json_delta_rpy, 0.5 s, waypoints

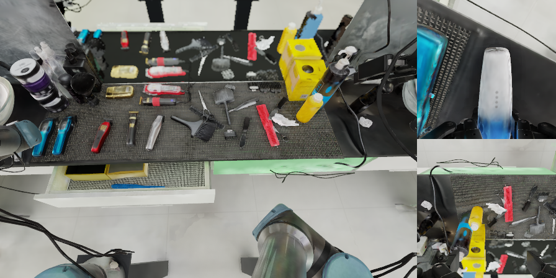R 378 -375 421, 50 -1 -87, 1 100 -1, 88. L 480 714 24, 37 17 -91, -42 91 0, 42. Camera 62 -6 747, 48 -3 -87, -4 -100 1

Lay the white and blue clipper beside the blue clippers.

{"left": {"position": {"x": -41.1, "y": -91.8, "z": 79.1}, "rotation": {"roll": 0.0, "pitch": 0.0, "yaw": -8.2}, "grip": 0.02}}
